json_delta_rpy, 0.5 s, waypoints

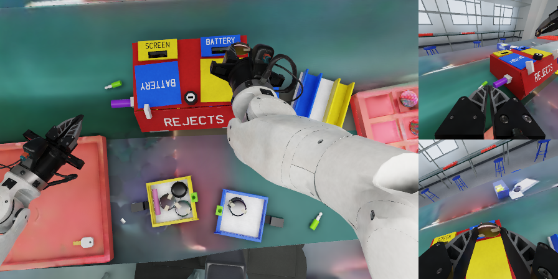R 550 -30 199, 79 11 -61, -10 -95 -30, 39. L 414 347 127, 80 -45 -41, -49 -87 0, 0. Camera 301 -1 868, 9 5 -99, 0 -100 -5

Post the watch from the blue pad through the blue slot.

{"right": {"position": {"x": 14.7, "y": 22.8, "z": -7.5}, "rotation": {"roll": -16.8, "pitch": -5.1, "yaw": 8.2}, "grip": 0.31}, "left": {"position": {"x": 0.1, "y": -0.2, "z": 0.1}, "rotation": {"roll": 0.0, "pitch": 0.1, "yaw": 0.1}}}
